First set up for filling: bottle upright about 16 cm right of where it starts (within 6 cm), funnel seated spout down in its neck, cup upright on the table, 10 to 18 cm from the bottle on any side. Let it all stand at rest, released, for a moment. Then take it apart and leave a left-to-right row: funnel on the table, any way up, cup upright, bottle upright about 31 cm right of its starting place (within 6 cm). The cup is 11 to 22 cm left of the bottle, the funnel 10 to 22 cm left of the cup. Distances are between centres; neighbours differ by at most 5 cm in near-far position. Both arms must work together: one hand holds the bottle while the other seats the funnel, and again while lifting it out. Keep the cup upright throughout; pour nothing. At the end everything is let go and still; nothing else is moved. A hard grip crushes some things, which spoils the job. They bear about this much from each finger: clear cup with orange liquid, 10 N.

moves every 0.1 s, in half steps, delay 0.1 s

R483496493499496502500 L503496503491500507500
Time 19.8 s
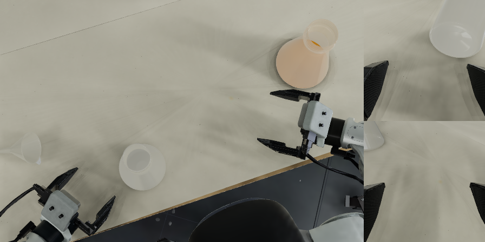C576 R530716305409530529528491596084e582697246 L454726275554541573581497441084e456701203

R467492486500490504500 L504494506481500516500
R443488474499484508500 L507492509470502525500
R431486469498480510500 L507492509467502527500
R424486464497478512500 L506492511466504529500
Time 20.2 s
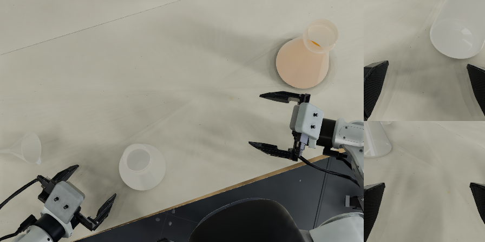C576 R524714303407527524522492597084e581698247 L455724276551554567581498441084e452698203

R421486461497476512500 L504494512466504529500
R445492471496484509500 L501500507475502520500
R443492470496484509500 L498504506475502520500
R438490468495482511500 L495502507473504523500
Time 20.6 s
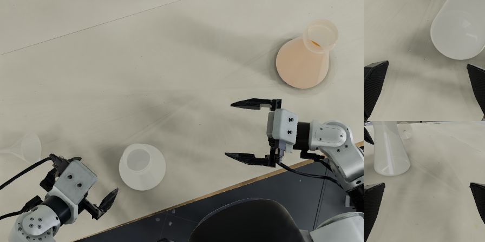C576 R512712298403520512511495599084e577701250 L456723278543573553578499438084e445692209

R447490472498484510500 L492500508478504521500
R444492468496484509500 L492504503476504521500
R437492465497482512500 L491504507473506523500
R445492471498486510500 L488500508478506521500
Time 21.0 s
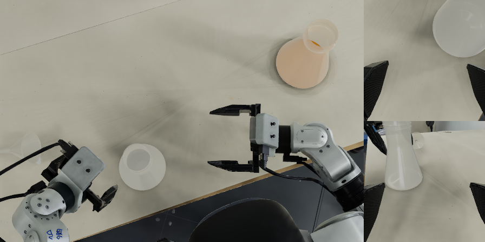C576 R501710293401513502502497600084e573703252 L455721281533585542575503434084e441688217

R446494469498484510500 L485506505476508522500
R438494466497482512500 L480506507473510528500
R435492464497482514500 L472500516472514536500
R445496466495484511500 L469506511470516535500
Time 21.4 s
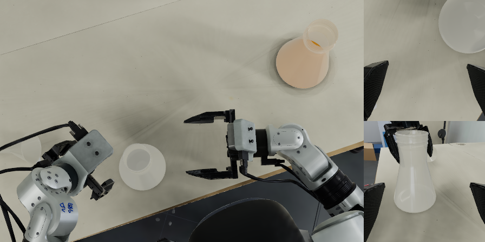C576 R493708289400506494494498600084e568706255 L454720283525592530569505428084e438682226

R466498477498490506500 L460506512472518536500
R482498486500494504500 L456502512475520535500
R493498491 L452498517477526534500
R494498493 L446494516480528533500
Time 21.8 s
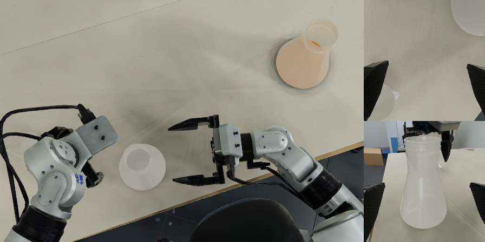C576 R488708286401503490490499599084e565708256 L449720286508599513558506418084e438676236

R494498493 L439490518483532532500
R496498494 L432484517485532531500
R498498495 L432478517489532526500e503462519
R497498497 L438476513492528520500e501464513
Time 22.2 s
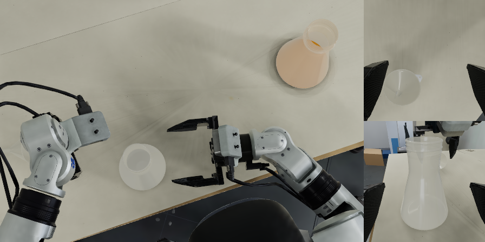C576 R487708286401502489489499599084e564708255 L438718289490600501537505407084e439671241

L449482507493524512500
L464488504495516507500
L468482509500512506500
L472480510501508507500
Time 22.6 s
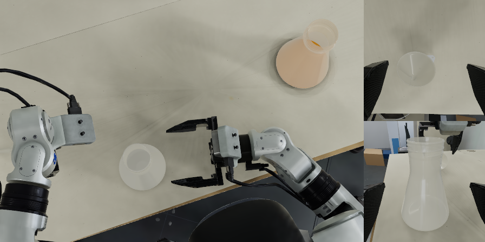C576 R487708285401502489489499599084e564708255 L433717289485599498525502403084e439668243

L475480509500508504500
L475480507500506504500
L477480508502506505500e502478505
L477480508502506505500e502476505
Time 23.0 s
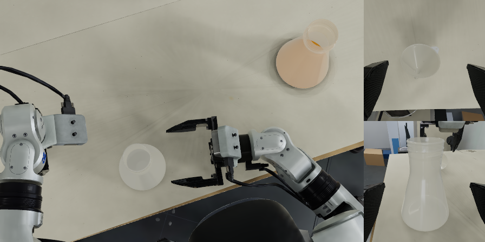C576 R487708285401502489489499599084e564708255 L429716289483599498519501402084e440667243

L480484507501506503500
L485490505
L492490508
L496488509
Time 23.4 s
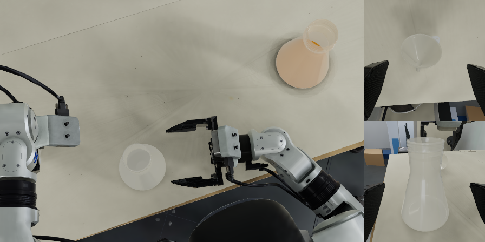C576 R487708285401502489489498599084e564708255 L426715289481598496515499401084e440665244

L498488510
L498488510
L498488510
L499490508
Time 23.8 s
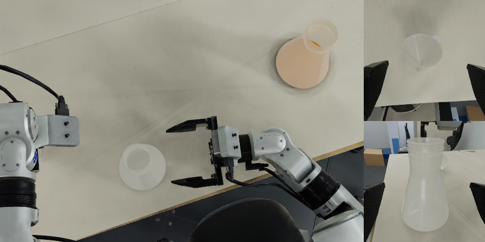C576 R487708285401502489489498599084e564708255 L426714289481598497515500401084e440665244

L500494506
L500496504
hold
hold
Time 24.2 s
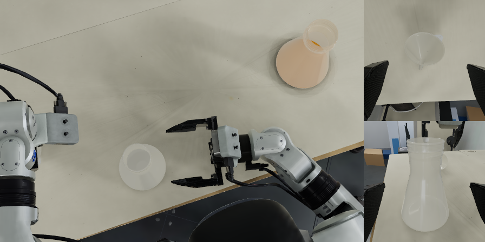C576 R487708285401502489489498599084e564708256 L426714290481598498516501401084e440665244

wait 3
R482498497500500500493 L496518500500504500500
R463498496500500500493 L491538501500510500500
R448500494499500497491 L486554497497512501500
R450506495498500495494 L484556496497510501500
